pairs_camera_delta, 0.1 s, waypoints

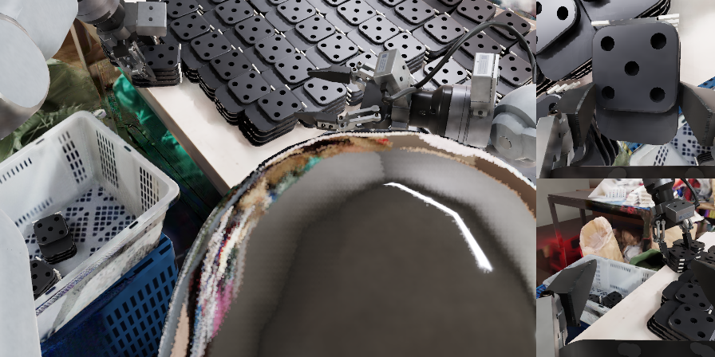R 51 -115 893, -96 -16 24, 27 -78 56, 78. L -196 -198 1117, 30 32 90, 6 93 -35, 62. Camera 827, 0 -58 -81

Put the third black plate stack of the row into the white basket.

R: position x=+0 y=+0 z=+1 rotation rx=+0.0 ry=+0.3 rz=+0.3 grip=+1 | L: position x=-6 y=-23 z=-32 rotation rx=+0.5 ry=+0.0 rz=-0.3 grip=-41
